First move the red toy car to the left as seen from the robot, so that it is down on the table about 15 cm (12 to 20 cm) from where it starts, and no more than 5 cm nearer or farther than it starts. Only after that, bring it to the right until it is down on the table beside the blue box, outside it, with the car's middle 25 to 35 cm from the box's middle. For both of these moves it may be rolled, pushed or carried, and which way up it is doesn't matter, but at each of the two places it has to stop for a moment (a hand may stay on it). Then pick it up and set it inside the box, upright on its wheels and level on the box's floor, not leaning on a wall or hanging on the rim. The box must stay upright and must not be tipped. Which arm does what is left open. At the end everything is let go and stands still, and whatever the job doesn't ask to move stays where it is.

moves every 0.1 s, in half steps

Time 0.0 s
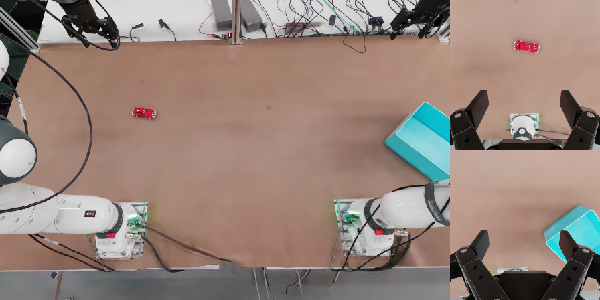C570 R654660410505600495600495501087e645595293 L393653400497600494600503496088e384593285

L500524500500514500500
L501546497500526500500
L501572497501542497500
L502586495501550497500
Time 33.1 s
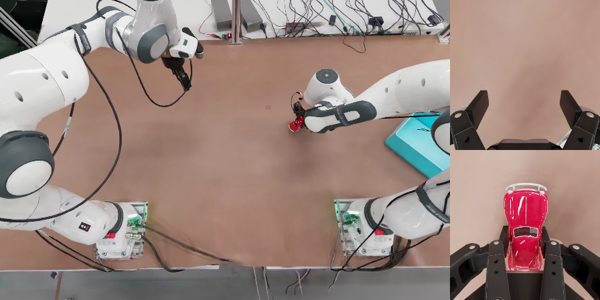C570 R587749375503600500551499414040e627601303 L454687389500600500554500416087e394594287

R594478469499498507490
R596478470498498505490
R596478470498498505490
R591478473501498506490
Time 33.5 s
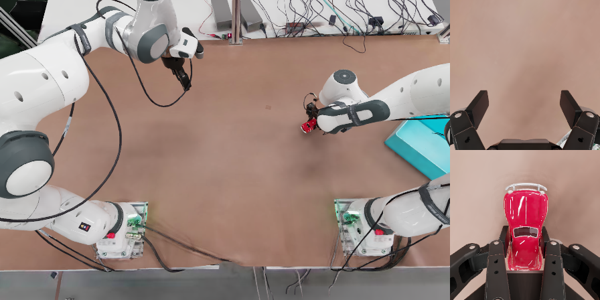C570 R601749373503600500551498414040e632598300 L454687389500600500554500416087e394594287

R593478472501500506490
R595480471501500506490
R590480471501498506490
R591480473501498506490
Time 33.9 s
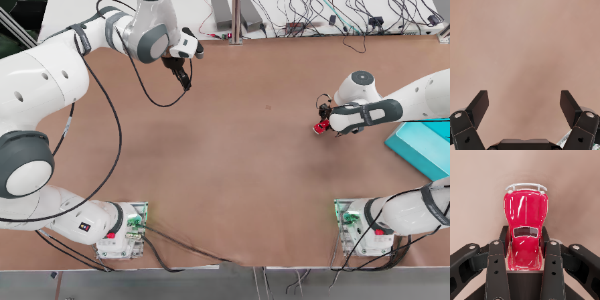C570 R615749371503600499551498414040e636597297 L454687389500600500554500416087e394594287

R593480472501498506490
R589478474501500506490
R589478474501500506490
R589480474501498506490
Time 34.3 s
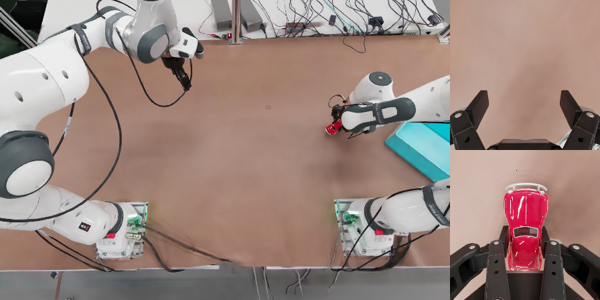C570 R630749370503600499551497414040e640596295 L454687389500600500554500416087e394594287

R583480474503498505490
R585482474503498507490
R586482475503498507490
R569482477503498507490
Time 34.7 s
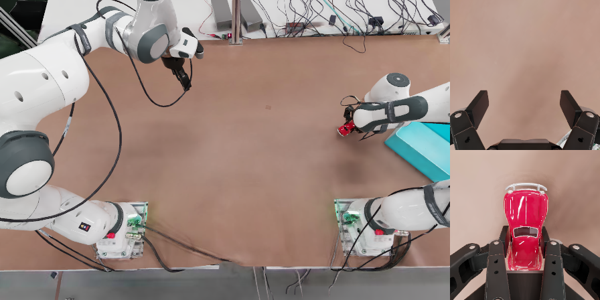C570 R643749368503600499551497414040e643595293 L454687389500600500554500416087e394594287

R567488478503500505490
R562492477503500505490
R546494481503498505490
R540506481503498505490
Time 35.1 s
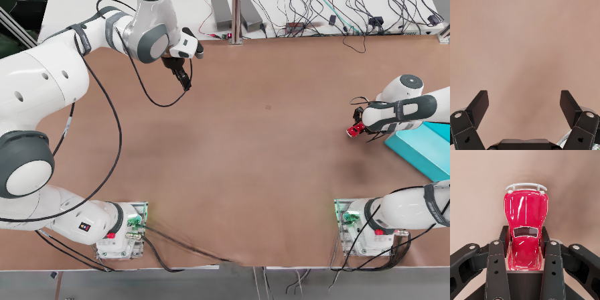C570 R653749366503600499550498414040e646595293 L454687389500600500554500416087e394594287

R534514484503498505490
R525516486503498505490
R519526489501498506490
R511530490
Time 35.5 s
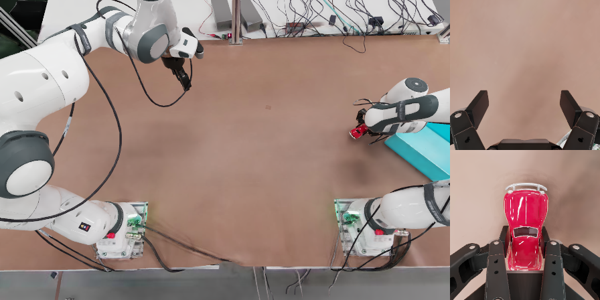C570 R656752365502600500551499414040e646596295 L454687389500600500554500416087e394594287

R507530492
R506528493
R505524496
R503518496
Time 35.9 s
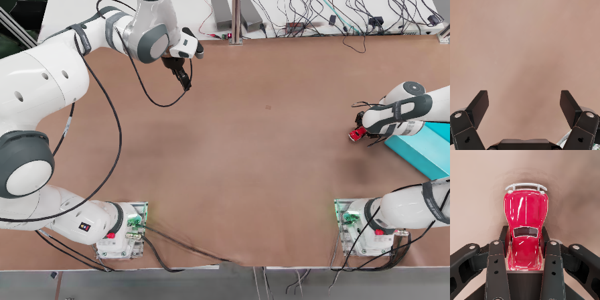C570 R657756364502600499551498414040e646597299 L454687389500600500554500416087e394594287

R502516499
R500516500
R498512501
R498510501
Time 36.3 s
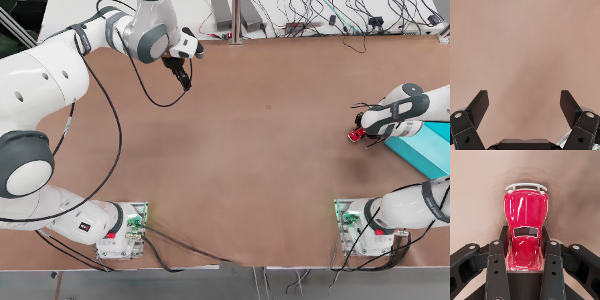C570 R657757364501600499551499414040e646598300 L454687389500600500554500416087e394594287

R498508501
R498508501
R498508501
R498508501
R498508501
R498508501
R498508501
R498508501
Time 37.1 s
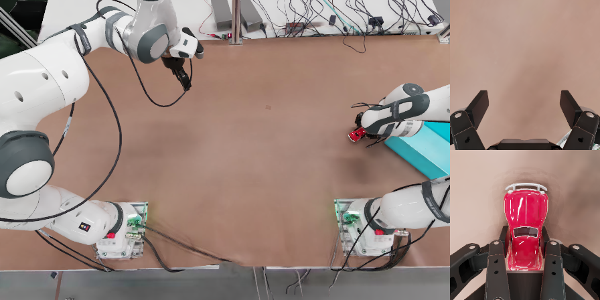C570 R657757364501600500551499414040e646598300 L454687389500600500554500416087e394594287

R498508501
R498508501
R496508500
R496508500
R496508500
R496508500
R496508500
R496508500
R496508500
R496508500
R496508500
R496508500
R496482500
R496456500
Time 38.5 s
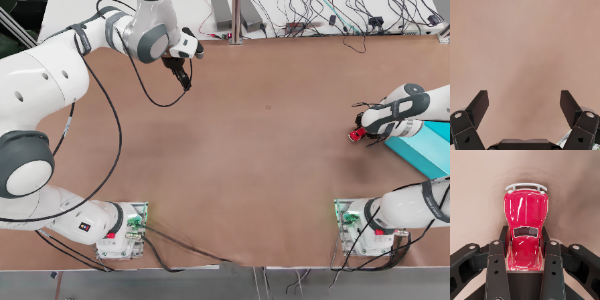C570 R658757365500600500551500414040e646597299 L454687389500600500554500416087e394594287

R496414500
R496374500
R498340496
R502320490
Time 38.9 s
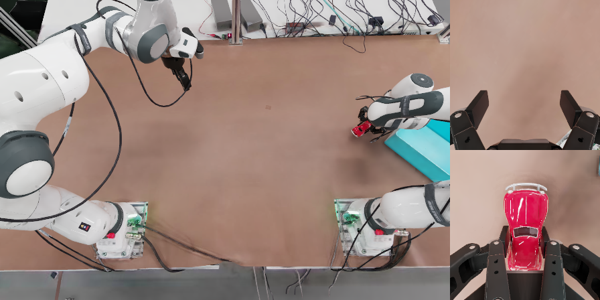C570 R657745367499600498552499415040e647594289 L454687389500600500554500416087e394594287

R503360483
R529372473
R553384466
R580408458
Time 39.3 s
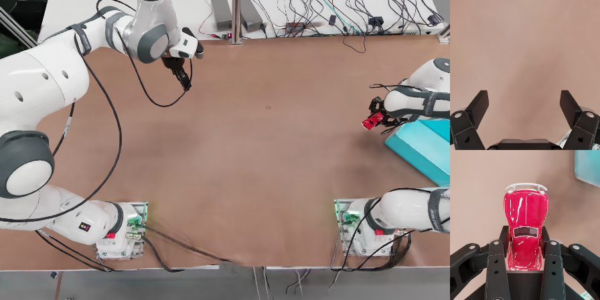C570 R659728366499600500552500414040e648592271 L454687389500600500554500416087e394594287

R595424458
R598442459
R598460459
R598472459
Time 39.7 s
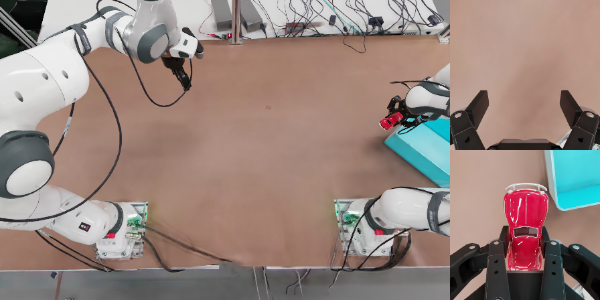C570 R673722362499600500550501414040e649592264 L454687389500600500554500416087e394594287

R596476459
R597478461
R599478460
R597480461
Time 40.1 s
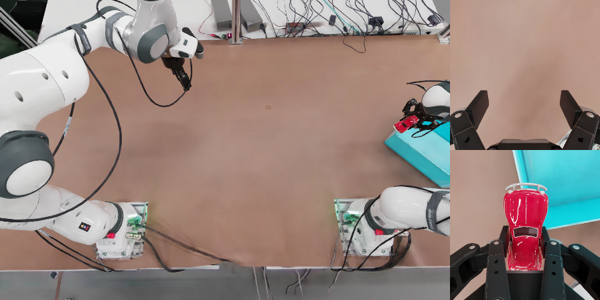C570 R687721358499600501550502414040e651592262 L454687389500600500554500416087e394594287

R599482462
R599484462
R599488462
R602490463494498496490
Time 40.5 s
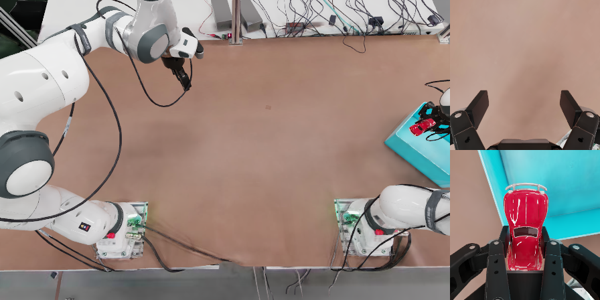C570 R700720354499600503550503414040e652592262 L454687389500600500554500416087e394594287

R605494464494498496490
R603494465494498496490
R603502465495496498490
R603510465495496498490
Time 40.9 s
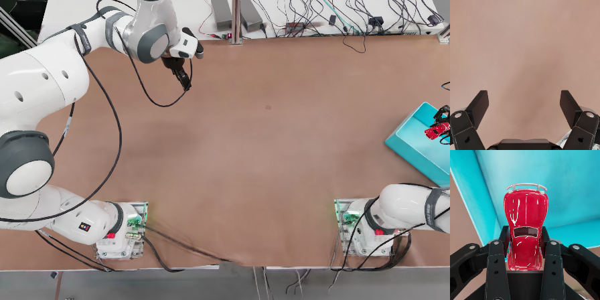C570 R714720349500600502550502414040e654592266 L454687389500600500554500416087e394594287

R598516469495498498490
R586538475
R571558482
R557564489
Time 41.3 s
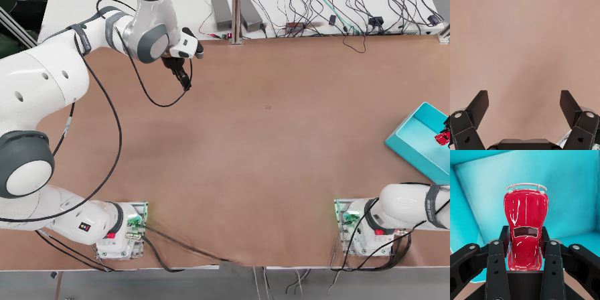C570 R726726345501600501551501414040e657593274 L454687389500600500554500416087e394594287

R540576492
R527584496
R518566500
R512566501
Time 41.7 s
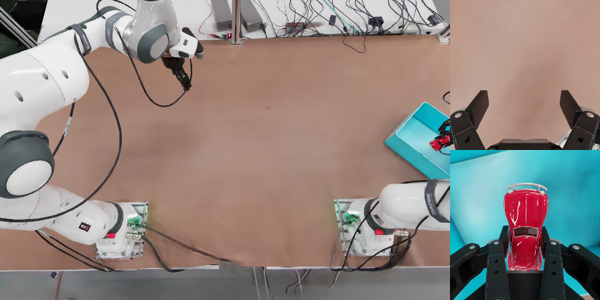C570 R730738344501600500551499414040e660595287 L454687389500600500554500416087e394594287

R507566506
R502544508
R503544507
R503540507
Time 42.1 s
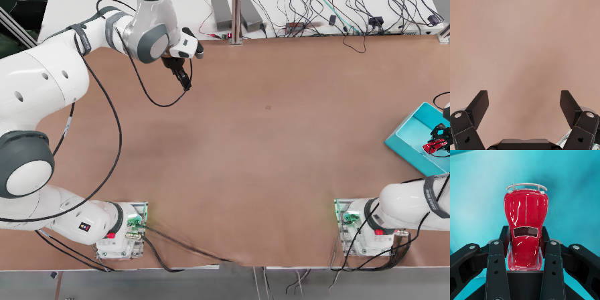C570 R729747344501600499551499414040e662598296 L454687389500600500554500416087e394594287

R506526508
R507524506
R507522506
R507514506
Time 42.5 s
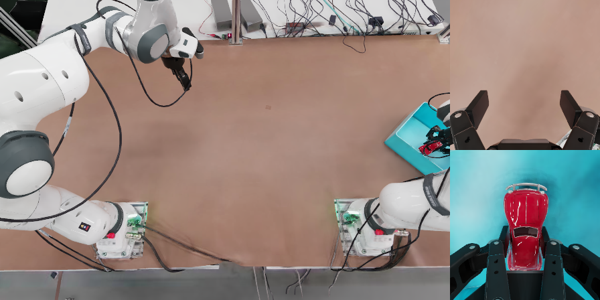C570 R729752344501600499551498414040e663601301 L454687389500600500554500416087e394594287

R507512506
R505512506
R505506506
R505506506
